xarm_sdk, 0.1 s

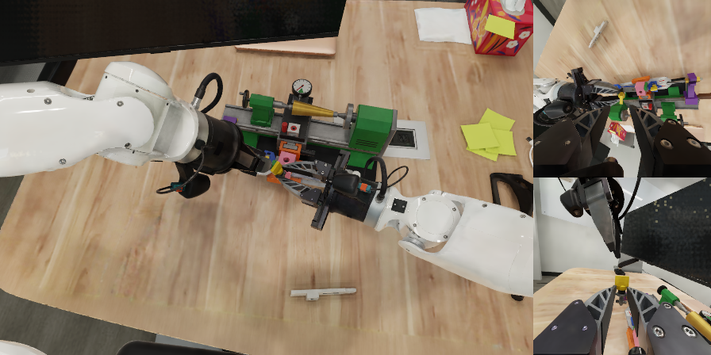R 402 -8 214, 29 95 -9, 94 -26 21, 16. L 391 37 277, 30 -53 -80, 50 80 -34, 31. Camera 81 -15 802, 47 6 -88, 13 -99 0
right.set_servo_cartesian([402.4, -7.9, 213.8, 112.7, -76.7, 141.1])
right.set_gripper_position(172)
left.set_servo_cartesian([390.7, 37.0, 277.3, -157.2, 30.2, 159.6])
left.set_gripper_position(334)

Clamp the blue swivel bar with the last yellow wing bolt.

right.set_servo_cartesian([401.5, -9.0, 211.6, 113.8, -76.7, 139.9])
right.set_gripper_position(0)
left.set_servo_cartesian([390.9, 37.0, 277.0, -157.3, 30.1, 159.5])
left.set_gripper_position(339)
